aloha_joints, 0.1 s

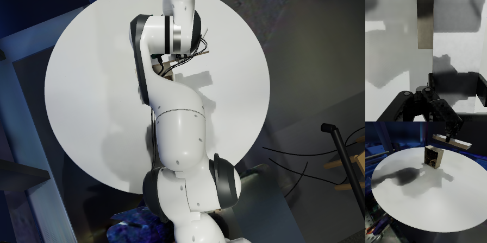R joints 4 33 -25 -76 16 104 75, 688 -161 200, 2 3 -100, 99 -10 1, 53. Camera 203 19 1212, 23 -10 -97, -38 -92 0
[0.065, 0.568, -0.428, -1.331, 0.286, 1.823, 1.313, 0.60]

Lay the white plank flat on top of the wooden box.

[0.152, 0.514, -0.440, -1.390, 0.238, 1.829, 1.399, 0.14]
